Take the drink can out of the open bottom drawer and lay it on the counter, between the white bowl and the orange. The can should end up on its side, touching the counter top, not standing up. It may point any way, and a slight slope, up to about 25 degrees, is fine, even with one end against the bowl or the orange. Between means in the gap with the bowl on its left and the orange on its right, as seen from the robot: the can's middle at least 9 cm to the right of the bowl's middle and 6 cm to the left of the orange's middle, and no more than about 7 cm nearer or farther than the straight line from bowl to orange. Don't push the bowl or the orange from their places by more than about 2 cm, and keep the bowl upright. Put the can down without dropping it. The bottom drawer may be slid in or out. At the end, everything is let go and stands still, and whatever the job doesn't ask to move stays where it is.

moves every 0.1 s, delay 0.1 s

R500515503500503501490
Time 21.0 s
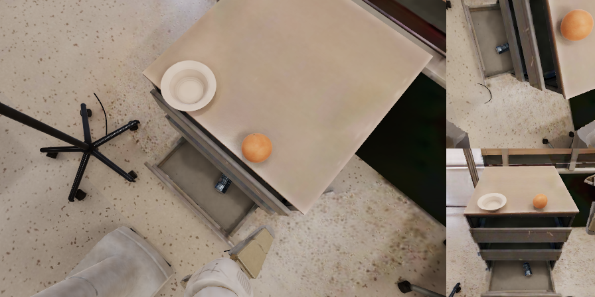C577 R500638232512592536421531447175e429598145

R499529507501505501490
R498530505501505501493
R498529504500505502487
R499532505500506502488
R498536507501506502492
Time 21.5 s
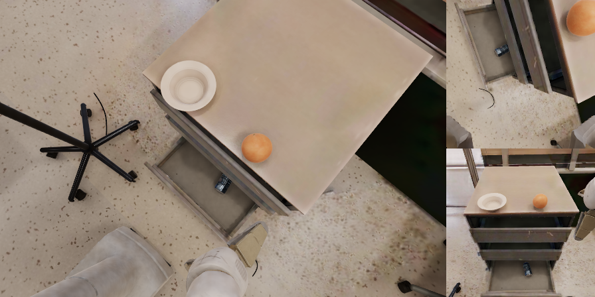C577 R500651236513592537416530454161e428598144

R499523503500503501500
R499523503500504501487
R499530506501506501488
R498537506500506502493
R498522503500503502500
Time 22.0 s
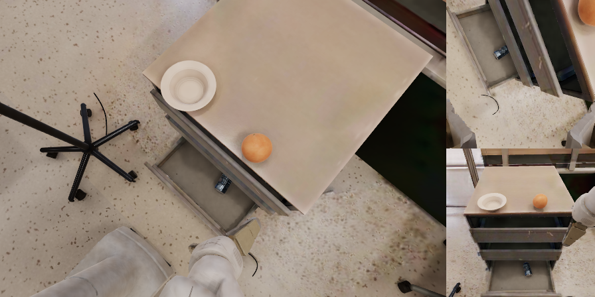C577 R500666239514592537412529463148e428598145

R498523504500503502487
R499530507501505501487
R498538507500506502492
R498523504500503502500
R498523504500503501488
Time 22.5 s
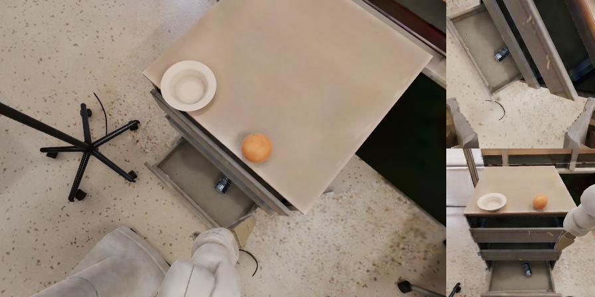C577 R499680242515592537408527471137e431599147

R499530507501505501488
R497537507501506502492
R497523505500503502500
R497523505500503502488
R498530508501505501488
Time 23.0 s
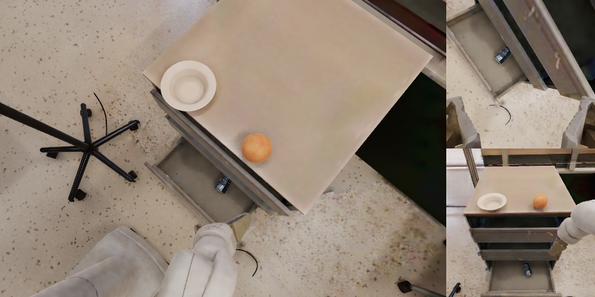C577 R499692244516591537405525479125e435600149

R496538509500505502492
R496523506
R497523506500502502500
R498530508501505501500
R496538509501506502500
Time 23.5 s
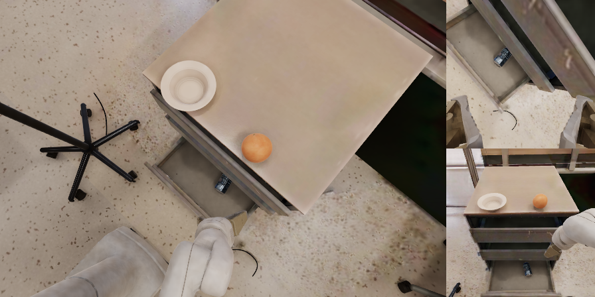C577 R499706248518591537404524488117e440602153

R496523506500502502500
R497524506500502502500
R498531508501505501500
R496538508500506502500
R496523505500503502500
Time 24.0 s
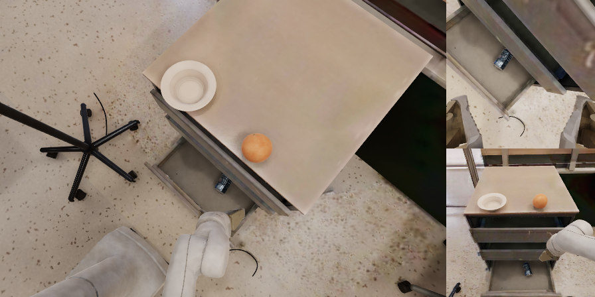C577 R498721251519591537402521498117e447604160

R497523505500502502500
R499531507501505501500
R496539508500506502500
R496524505500502502500
R497523505500502502500
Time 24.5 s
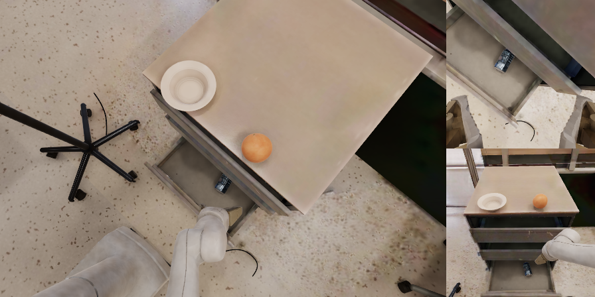C577 R497735254520591537402519506117e455608168

R499530506501505502500
R496539508500506502500
R496525505500503501500
R495524505500502502500
R498530507501505502500
